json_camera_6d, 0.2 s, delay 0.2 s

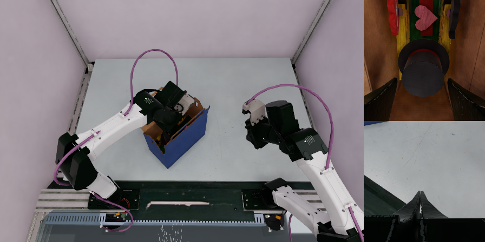R 238 57 806, -38 -10 92, 82 -49 29, 0. L -40 30 874, 32 19 93, 70 62 -37, 70. Camera 941, -3 -49 -87
{"right": {"position": [0.238, 0.057, 0.806], "rotation": [-0.426, -0.864, -0.269, 0.819, -0.494, 0.292], "gripper": 0.000}, "left": {"position": [-0.040, 0.030, 0.874], "rotation": [0.643, -0.763, -0.065, 0.695, 0.618, -0.367], "gripper": 0.070}}

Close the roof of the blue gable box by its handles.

{"right": {"position": [0.183, 0.046, 0.806], "rotation": [-0.353, -0.818, -0.455, 0.802, -0.515, 0.303], "gripper": 0.000}, "left": {"position": [-0.045, 0.001, 0.815], "rotation": [0.646, -0.761, -0.050, 0.696, 0.615, -0.371], "gripper": 0.070}}
